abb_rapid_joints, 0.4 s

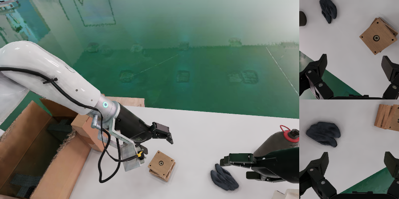R joints 91 -45 -57 80 -88 -82 -58, 413 -130 170, 11 47 -87, 6 87 48, 95. L joints -100 48 60 -81 87 85 35, 422 107 213, 11 -45 -88, -33 82 -46, 95. Camera 215 31 712, 61 24 -75, 24 -96 -12
T_ROB_R: MoveAbsJ [91.3,-44.8,-57.4,79.5,-88.2,-81.7,-58.2], vmax, fine, tool0;
T_ROB_R: g_MoveTo 94.6;
T_ROB_L: MoveAbsJ [-99.6,48.2,59.8,-81.3,86.6,85.1,34.7], vmax, fine, tool0;
T_ROB_L: g_MoveTo 94.6;

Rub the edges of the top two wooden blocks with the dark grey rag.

T_ROB_R: MoveAbsJ [94.5,-52.9,-65.4,77.2,-96.3,-82.1,-66.5], vmax, fine, tool0;
T_ROB_L: MoveAbsJ [-104.2,55.4,71.0,-79.9,90.8,83.7,41.1], vmax, fine, tool0;
